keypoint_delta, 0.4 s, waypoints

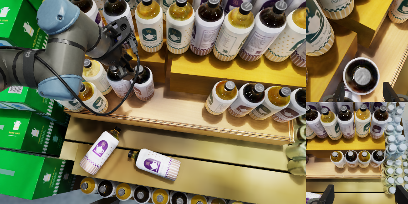R 331 249 60, 6 88 48, 99 2 -15, 88. L -105 599 326, 35 93 13, 36 0 -93, 58. Camera 953, -6 95 32, 100 6 0

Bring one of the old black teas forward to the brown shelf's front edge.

R500500500496500501504500499 L515542507502499495499499503
